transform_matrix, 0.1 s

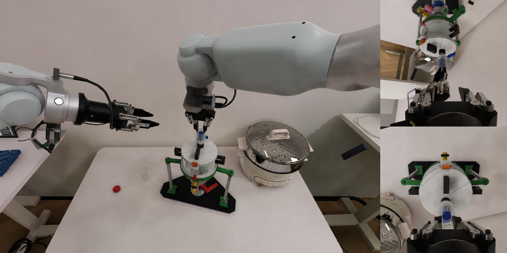R 579 -36 407, 26 -6 -96, 25 97 1, 20. L 503 109 519, 45 -75 -50, 86 51 0, 48. Camera 100 -9 833, 76 2 -65, 2 -100 -1
right matrix: -0.934 0.248 0.256 0.579 0.240 0.969 -0.060 -0.036 -0.263 0.006 -0.965 0.407; gripper: 0.020
left matrix: -0.252 0.859 0.446 0.503 0.428 0.512 -0.745 0.109 -0.868 0.003 -0.496 0.519; gripper: 0.048

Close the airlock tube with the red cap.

right matrix: -0.934 0.249 0.255 0.579 0.242 0.969 -0.059 -0.036 -0.262 0.006 -0.965 0.412
left matrix: -0.302 0.846 0.439 0.505 0.392 0.530 -0.752 0.112 -0.869 -0.055 -0.492 0.515; gripper: 0.058
